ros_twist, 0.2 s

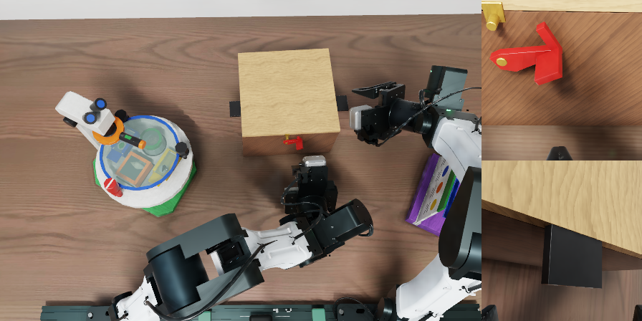R 436 -211 123, 51 65 -56, 69 8 72, 60. L 304 -94 83, 91 5 -40, 6 -100 1, 0. Camera 19 23 914, 35 2 -94, 0 -100 -2

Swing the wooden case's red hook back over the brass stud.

right_twist: {linear: {x: 0.000, y: 0.000, z: 0.000}, angular: {x: 0.00, y: -0.01, z: 0.01}}
right_gripper: {position: 0.060}
left_twist: {linear: {x: 0.000, y: 0.000, z: 0.000}, angular: {x: 0.00, y: 0.00, z: 0.00}}
left_gripper: {position: 0.000}
